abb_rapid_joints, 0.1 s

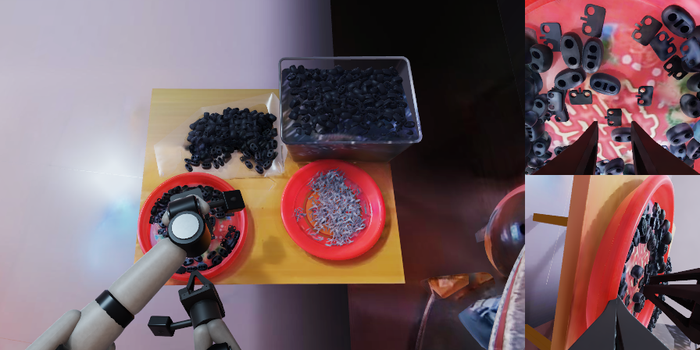R joints -23 21 -83 -96 -44 53 0, 412 77 28, 79 33 -51, 47 21 86, 0. L joints -34 9 -45 -74 -45 59 -78, 519 79 35, -1 -1 -100, -94 -33 1, 26. Camera 282 -76 980, 36 1 -93, 2 -100 -1
T_ROB_R: MoveAbsJ [-23.1,21.0,-82.8,-95.8,-44.2,53.4,0.3], vmax, fine, tool0;
T_ROB_R: g_MoveTo 0.0;
T_ROB_L: MoveAbsJ [-34.2,8.7,-45.2,-73.6,-44.9,58.8,-78.4], vmax, fine, tool0;
T_ROB_L: g_MoveTo 26.0;

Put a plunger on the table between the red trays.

T_ROB_R: MoveAbsJ [-23.1,21.0,-82.8,-95.8,-44.3,53.4,0.3], vmax, fine, tool0;
T_ROB_L: MoveAbsJ [-33.9,8.7,-45.4,-73.6,-45.0,58.7,-78.0], vmax, fine, tool0;
T_ROB_L: g_MoveTo 26.5;
